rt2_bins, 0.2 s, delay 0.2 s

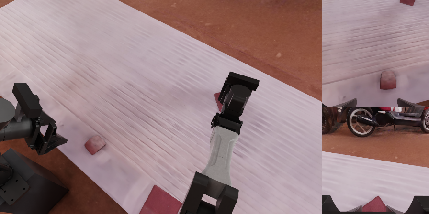R 721 -124 32, 93 24 -27, 25 -97 1, 43. L 200 202 133, 73 -16 -66, -21 -98 0, 74. Camera 183 -193 698, 41 32 -86, 62 -79 0

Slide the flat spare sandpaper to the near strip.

0 126 128 121 128 128 128 107 128 128 128 128 128 128 0
